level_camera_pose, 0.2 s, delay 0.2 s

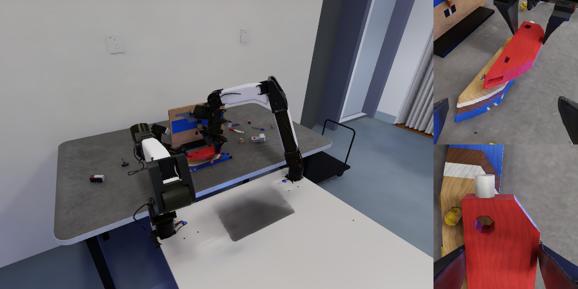R -16 572 964, -2 100 -1, 57 1 -82, 54. L -160 494 814, 44 48 76, 87 0 -50, 88. Camera 666, 0 49 87, 100 0 0
R496643491498600499557501418054 L460623453544548576587500450088

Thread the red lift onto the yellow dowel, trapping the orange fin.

R496644488500600500552501415013
